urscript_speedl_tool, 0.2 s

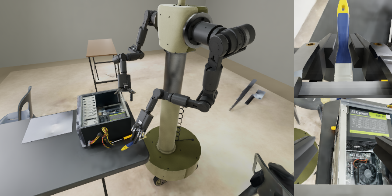R -158 657 911, 7 77 -63, -92 -20 -34, 78. L -84 782 662, -44 82 -38, -65 1 76, 19. Base. Camera 876, 0 56 83, 100 0 0

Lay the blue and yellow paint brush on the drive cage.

speedl(in_tool([0.000, 0.000, 0.000, 0.00, 0.00, 0.00]), a=5) # right
rq_move(0) # right
speedl(in_tool([0.034, -0.003, -0.045, 0.00, 0.00, 0.00]), a=5) # left
rq_move(255) # left
set_base([0.000, 0.000, 0.00])
